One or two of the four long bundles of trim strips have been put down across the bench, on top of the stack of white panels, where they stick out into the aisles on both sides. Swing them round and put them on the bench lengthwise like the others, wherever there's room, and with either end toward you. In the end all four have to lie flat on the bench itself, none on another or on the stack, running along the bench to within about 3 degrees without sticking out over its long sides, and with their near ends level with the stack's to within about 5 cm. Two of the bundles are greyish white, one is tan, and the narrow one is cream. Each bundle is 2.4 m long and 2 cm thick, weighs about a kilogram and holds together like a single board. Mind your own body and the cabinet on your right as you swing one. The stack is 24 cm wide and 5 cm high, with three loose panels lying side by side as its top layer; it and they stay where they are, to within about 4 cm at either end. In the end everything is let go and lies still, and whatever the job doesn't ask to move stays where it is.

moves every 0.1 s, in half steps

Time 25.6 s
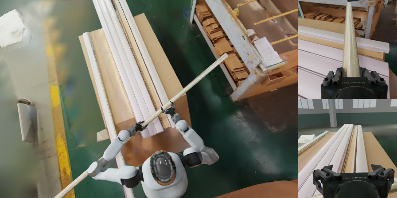C567 R513881398456530585589500546102e606884270 L470914357563555554565500424043e374855242

L470506516500490500490
L467504519500490500490
L464504523500488500490e494490499
L459504526500488500490
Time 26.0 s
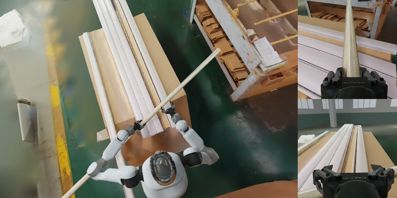C567 R513881398456530585589500546102e606884270 L464914361560555559570500429043e374854241

L455504529502486502490
L452506530500484502490
L449504534500482500490
L445506533500482502490
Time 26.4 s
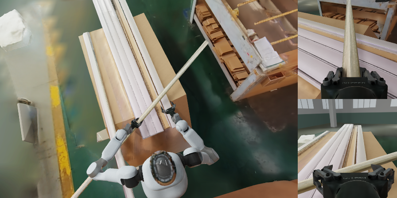C567 R513881398456530585589500546102e606884270 L456914368553554565578500437043e373853241

L445506535500482502490
L443504536500482500490
L440506540500480500490
L437506541500478502490
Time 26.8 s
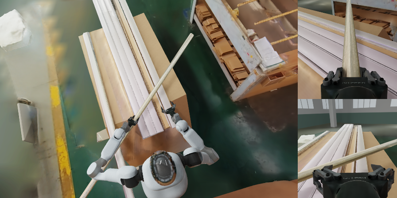C567 R513881398456530585589500546102e606884270 L446914374545554571584500446043e374854241

L435504543498478502490
L433504540498478502490
L431502544500478502490
L430500548502478500490
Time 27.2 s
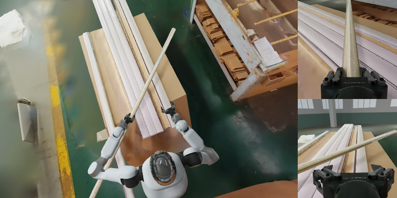C567 R513881398456530585589500546102e606884270 L433915383532555577592500461043e375856243

L429498550500478500490
L427500549500476502490
L425500549500476502490
L426500547502476502490e503500525
